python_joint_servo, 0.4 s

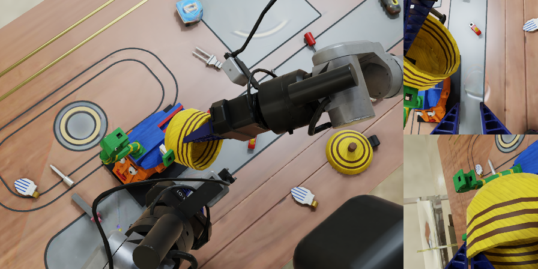R joints -64 -63 23 -125 -82 62 9, 410 -5 276, 49 69 -53, -19 -51 -84, 5. L joints -82 79 -37 -129 105 68 102, 329 47 254, 26 -60 -76, -96 -8 -27, 23. Camera 142 183 1201, 26 -21 -94, -63 -78 0
right.servo_j([-1.115, -1.101, 0.397, -2.185, -1.436, 1.078, 0.160])
right.gripper.move(0.005)
left.servo_j([-1.426, 1.385, -0.643, -2.249, 1.833, 1.181, 1.787])
left.gripper.move(0.023)

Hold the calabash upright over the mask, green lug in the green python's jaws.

right.servo_j([-1.258, -1.056, 0.465, -2.099, -1.467, 1.212, 0.306])
right.gripper.move(0.000)
left.servo_j([-1.497, 1.270, -0.669, -2.294, 1.699, 1.224, 1.713])
left.gripper.move(0.022)
